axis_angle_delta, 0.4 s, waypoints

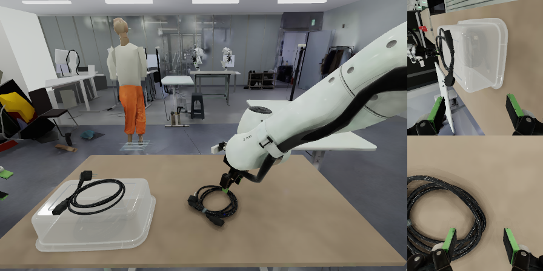R 494 -140 48, 19 18 -97, 68 -73 0, 66. L 362 568 152, 5 -87 -50, -3 50 -87, 83. Camera -92 -30 535, 91 0 -41, 0 -100 0

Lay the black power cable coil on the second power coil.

right position: 0.8 0.8 -3.3; rotation: 0.27 -0.85 0.46 0.6; gripper: 2.6
left rotation: 0.11 -0.84 -0.54 0.1; gripper: 8.3
